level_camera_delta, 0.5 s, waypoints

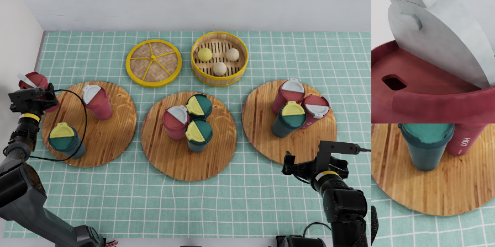R 322 747 217, 11 74 66, 99 -5 -11, 99. L -502 824 479, -13 26 96, 99 -5 15, 78. Camera 969, -1 92 39, 100 1 0

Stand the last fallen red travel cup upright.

R500500500500500500501 L527514514512522510488
